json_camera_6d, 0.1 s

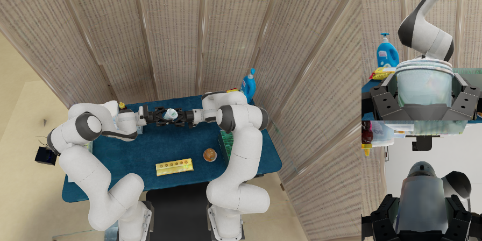R -74 -16 1262, -99 8 -14, 15 82 -56, 59. L -65 -36 1235, 99 -14 7, 15 81 -56, 69. Camera 1209, -3 -56 -83
{"right": {"position": [-0.074, -0.016, 1.262], "rotation": [-0.069, 0.572, 0.818, 0.148, 0.816, -0.558], "gripper": 0.059}, "left": {"position": [-0.065, -0.036, 1.235], "rotation": [-0.025, -0.566, -0.824, 0.151, 0.813, -0.563], "gripper": 0.069}}

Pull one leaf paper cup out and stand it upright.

{"right": {"position": [-0.074, -0.014, 1.262], "rotation": [-0.067, 0.572, 0.817, 0.150, 0.816, -0.559], "gripper": 0.020}, "left": {"position": [-0.066, -0.037, 1.235], "rotation": [-0.025, -0.565, -0.824, 0.150, 0.813, -0.562], "gripper": 0.085}}
